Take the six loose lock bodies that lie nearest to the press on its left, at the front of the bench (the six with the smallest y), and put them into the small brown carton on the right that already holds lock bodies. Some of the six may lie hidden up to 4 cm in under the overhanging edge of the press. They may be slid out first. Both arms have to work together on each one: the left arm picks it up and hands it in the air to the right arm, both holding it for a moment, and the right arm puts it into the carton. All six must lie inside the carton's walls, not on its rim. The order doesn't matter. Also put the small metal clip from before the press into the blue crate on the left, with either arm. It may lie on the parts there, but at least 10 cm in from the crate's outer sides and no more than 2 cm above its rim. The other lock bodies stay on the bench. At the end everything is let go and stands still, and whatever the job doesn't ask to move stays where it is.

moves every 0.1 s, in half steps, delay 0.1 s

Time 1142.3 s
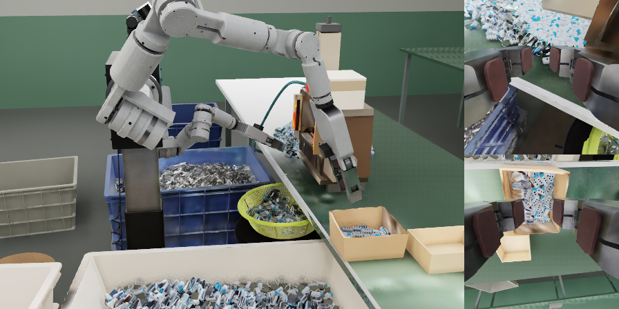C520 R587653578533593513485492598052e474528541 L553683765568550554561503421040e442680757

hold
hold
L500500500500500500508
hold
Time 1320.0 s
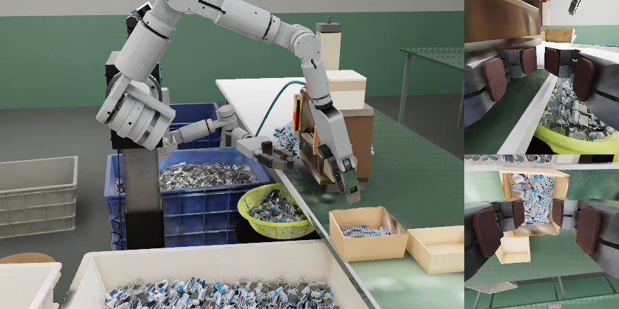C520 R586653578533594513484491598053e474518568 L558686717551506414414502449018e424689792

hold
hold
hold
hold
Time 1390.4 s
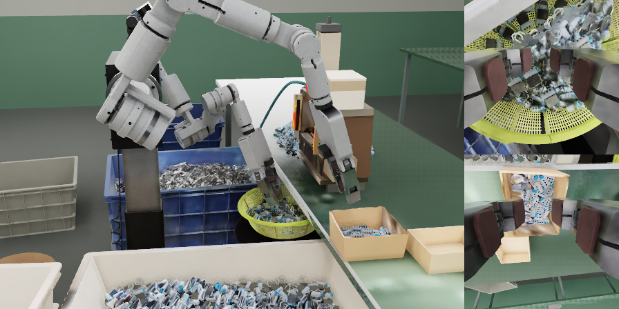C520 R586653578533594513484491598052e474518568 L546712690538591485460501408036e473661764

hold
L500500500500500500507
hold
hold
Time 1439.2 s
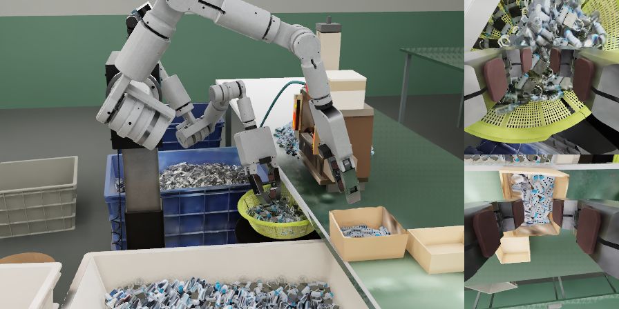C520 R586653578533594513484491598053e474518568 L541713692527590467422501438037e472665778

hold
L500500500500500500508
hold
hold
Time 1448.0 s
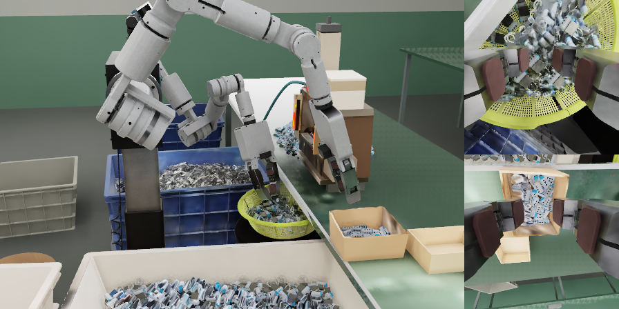C520 R586653578533594513484491598053e474518568 L540707692528592474433499425051e475660772

L500476500502488502500
L498478500500488500500
L498474502502482500500e517476492
L498472502502482502500e524468491
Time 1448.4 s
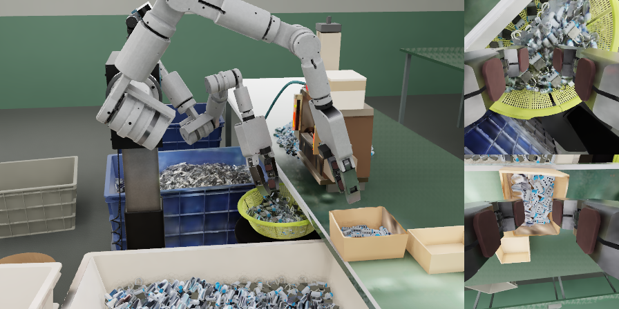C520 R586653578533594513484491598051e474518568 L539702693530593479443499418049e478656768

L501476504502488500506
L501478508502490500500
L500478514502490502500
L500478516502492502500e521472509
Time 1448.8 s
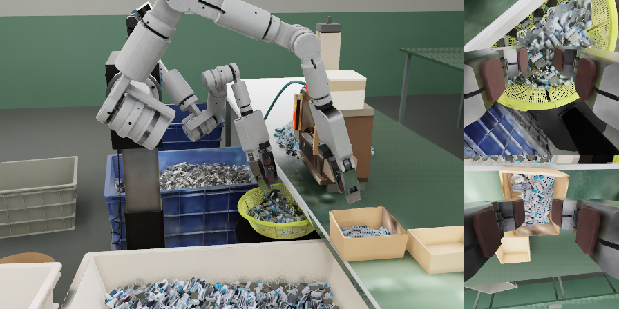C520 R586653578533594513484491598052e474518568 L539697694531594483451500413051e481651766

L499478518502492502500e524468516
L505478523504492501505
L501480518502492502500
L499482518502494502500
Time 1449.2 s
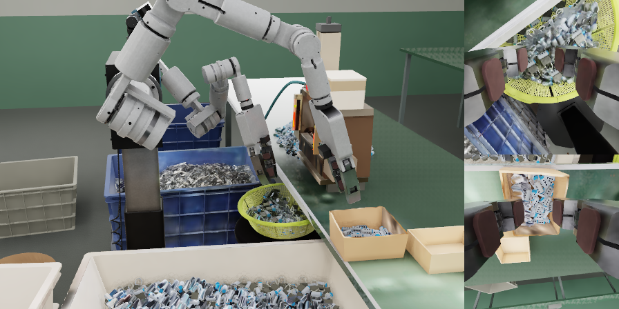C520 R586653578533594513484491598053e474518568 L539692699530594487456501410053e485646767

L499482520e519474523
L499482520501500504506e524470530
L502482529
L500482524502498502500
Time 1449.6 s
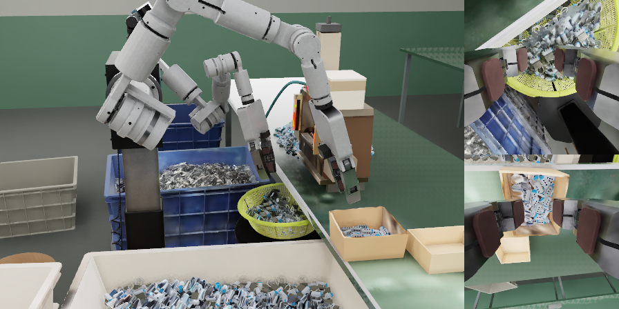C520 R586653578533594513484491598052e474518568 L538689702528595488458501409054e488642770

L499484522
L499482522501498504500e518470527
L500490514502498502506e518470529
L504486517502498500500
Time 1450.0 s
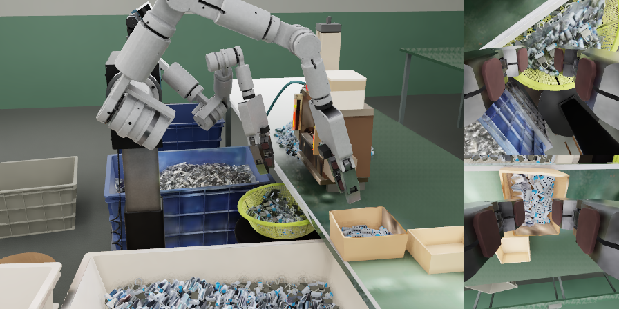C520 R586653578533594513484491598051e474518568 L538685707526596489459501409054e490638772

L497482518
L497480520500500502500
L497480520500500502507e514472526
L497480520502500502500e516466529
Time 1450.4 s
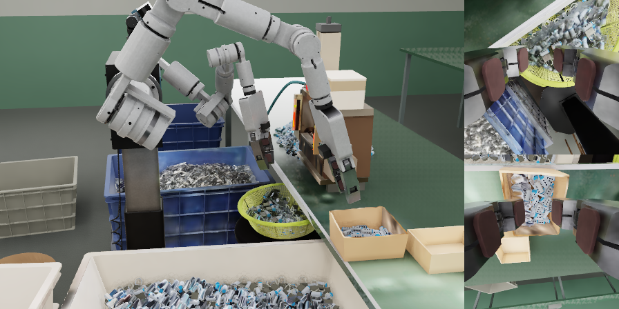C520 R586653578533594513484491598052e474518568 L537682710524597490460501409054e492635775

L502478527502498502500
L499480522
L500488512
L500496502500500502506e505486509
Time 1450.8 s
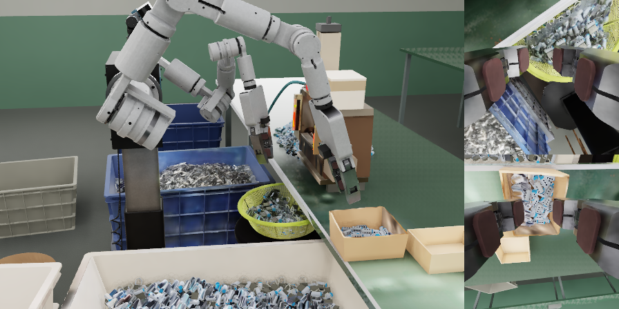C520 R586653578533594513484491598053e474518568 L537679715523597491460501408052e494630779

Le505488509
hold
hold
L500500500500500500507
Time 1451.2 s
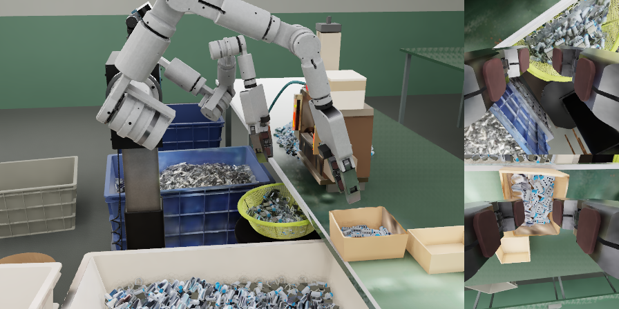C520 R586653578533594513484491598051e474518568 L536678715522597490460500409051e494629780

hold
hold
hold
L500500500500500500505
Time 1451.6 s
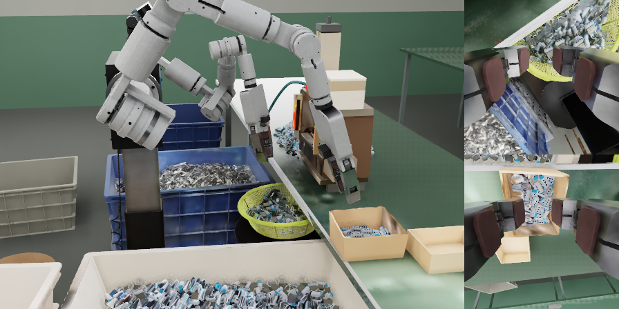C520 R586653578533594513484491598052e474518568 L536678715522597490460500409050e494629780

hold
hold
hold
hold
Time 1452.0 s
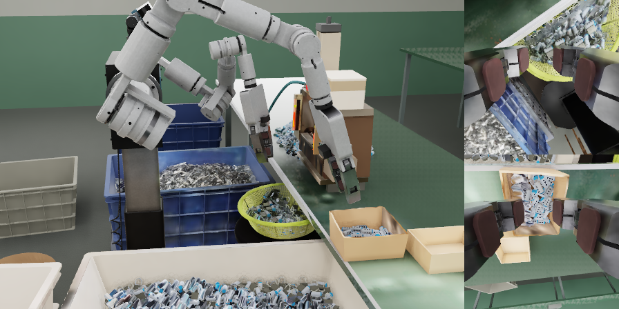C520 R586653578533594513484491598053e474518568 L536678715522597490460500409049e494629780

L500500500500500500507
hold
hold
hold
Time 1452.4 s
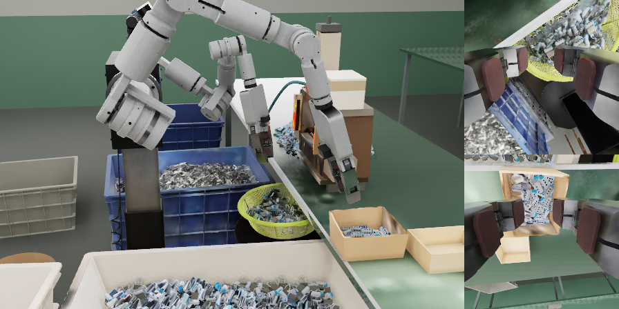C520 R586653578533594513484491598052e474518568 L536678715522597490460500409052e494629780

hold
hold
hold
hold
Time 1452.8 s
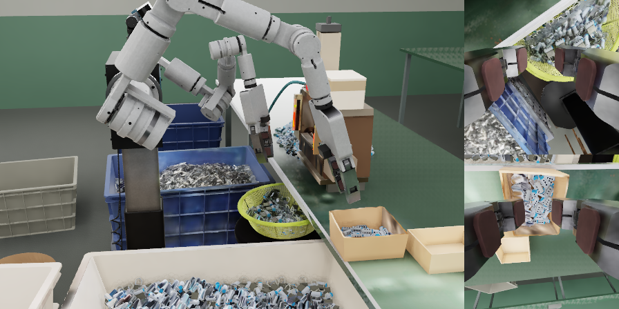C520 R586653578533594513484491598051e474518568 L536678715522597490460500409055e494629780

hold
hold
L500500500500500500505
hold
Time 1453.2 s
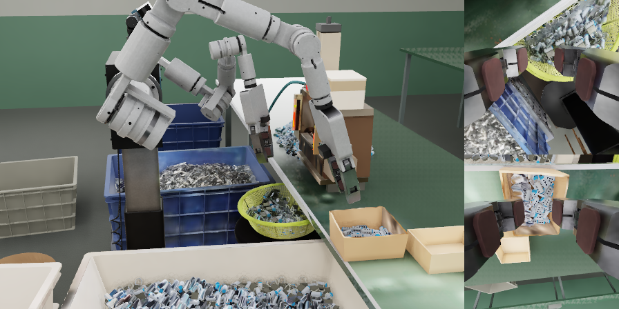C520 R586653578533594513484491598053e474518568 L536678715522597490460500409055e494629780

hold
hold
L500500500500500500505
L500500500500500500506
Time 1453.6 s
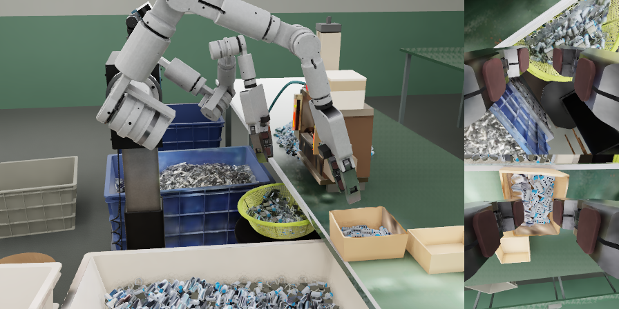C520 R586653578533594513484491598052e474518568 L536678715522597490460500409052e494629780

hold
hold
hold
L500500500500500500505
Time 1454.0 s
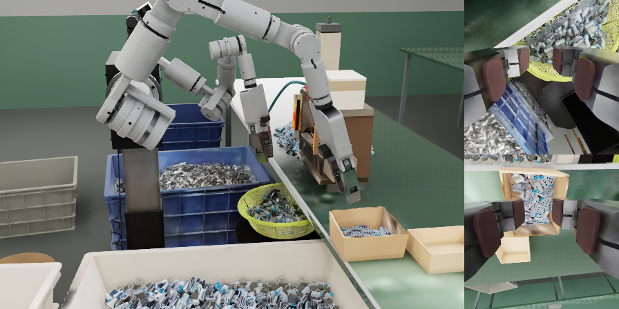C520 R586653578533594513484491598051e474518568 L536678715522597490460500409050e494629780

hold
hold
hold
hold
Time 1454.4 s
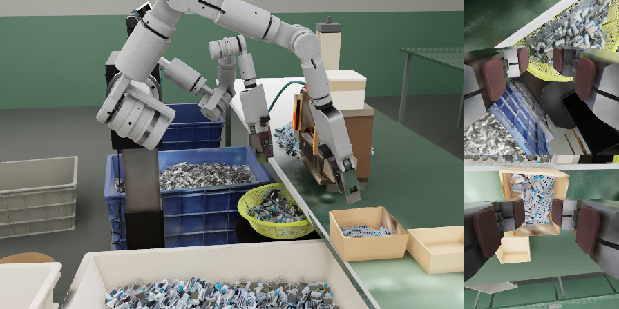C520 R586653578533594513484491598052e474518568 L536678715522597490460500409049e494629780

L500500500500500500506
hold
hold
hold
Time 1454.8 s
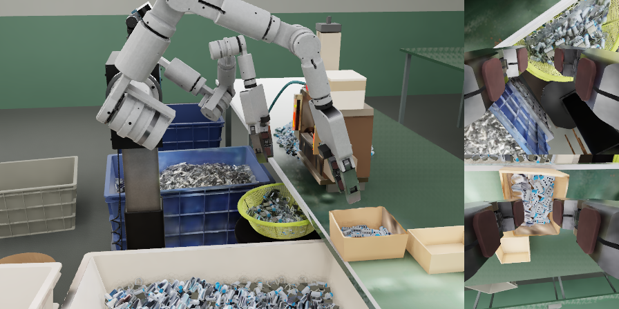C520 R586653578533594513484491598053e474518568 L536678715522597490460500409051e494629780

hold
L500500500500500500505
hold
hold
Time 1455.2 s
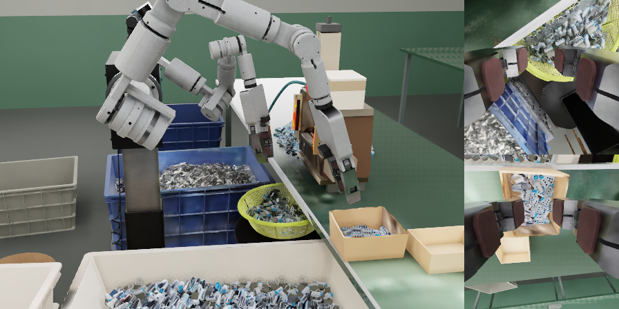C520 R586653578533594513484491598052e474518568 L536678715522597490460500409053e494629780

hold
L500500500500500500506
hold
hold
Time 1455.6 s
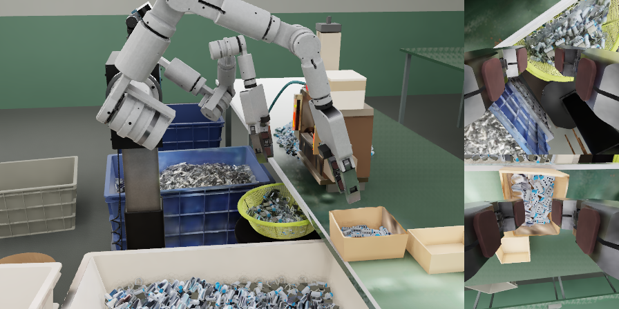C520 R586653578533594513484491598052e474518568 L536678715522597490460500409055e494629780

hold
hold
L500500500500500500505
hold
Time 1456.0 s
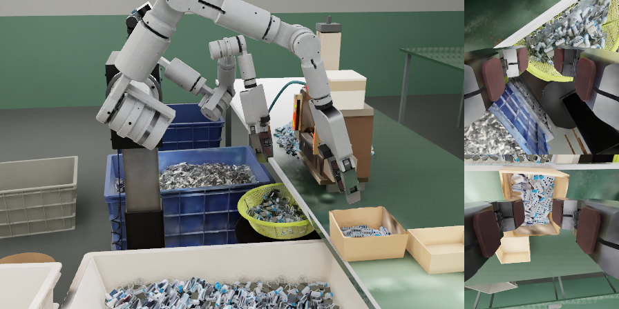C520 R586653578533594513484491598053e474518568 L536678715522597490460500409054e494629780

hold
hold
hold
L500500500500500500506
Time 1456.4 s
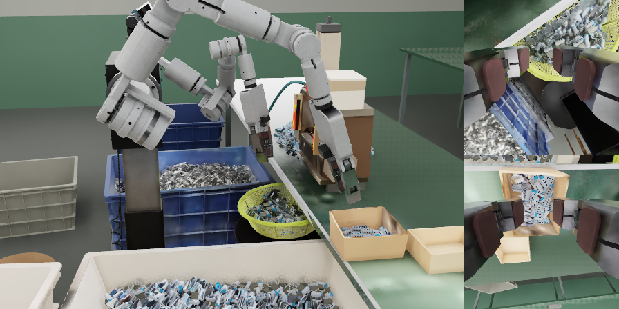C520 R586653578533594513484491598052e474518568 L536678715522597490460500409050e494629780

hold
hold
hold
hold
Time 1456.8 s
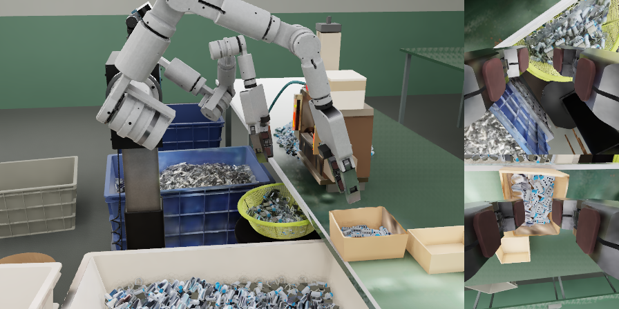C520 R586653578533594513484491598051e474518568 L536678715522597490460500409049e494629780

L500500500500500500505
hold
hold
hold
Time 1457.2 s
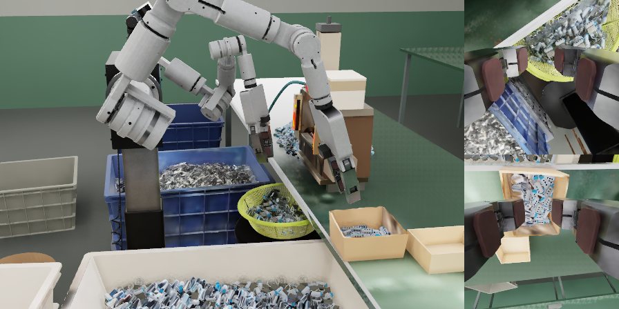C520 R586653578533594513484491598052e474518568 L536678715522597490460500409052e494629780

hold
L500500500500500500506
hold
hold
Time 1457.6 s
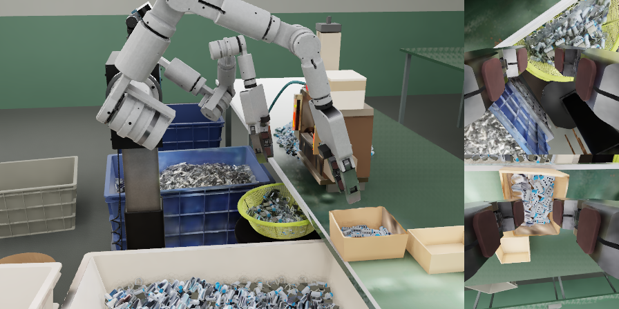C520 R586653578533594513484491598053e474518568 L536678715522597490460500409054e494629780

hold
hold
L500500500500500500506
hold
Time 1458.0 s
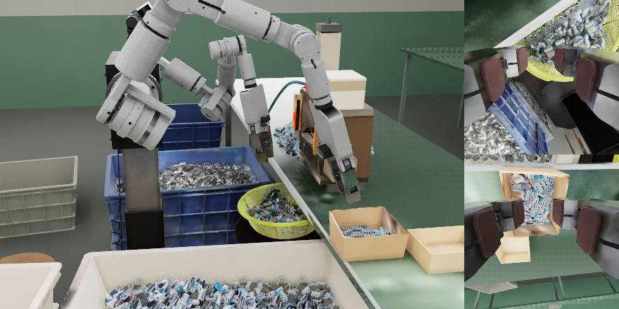C520 R586653578533594513484491598052e474518568 L536678715522597490460500409055e494629780

hold
hold
L500500500500500500505
hold
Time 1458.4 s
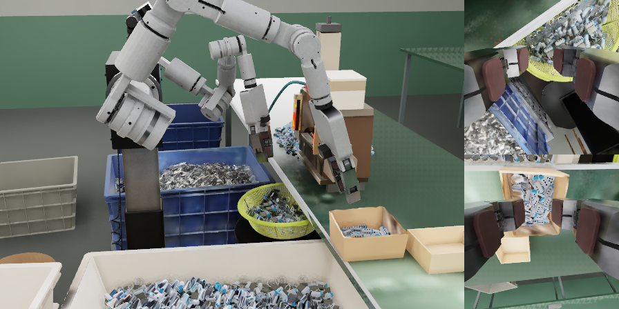C520 R586653578533594513484491598052e474518568 L536678715522597490460500409053e494629780

hold
hold
hold
L500500500500500500507
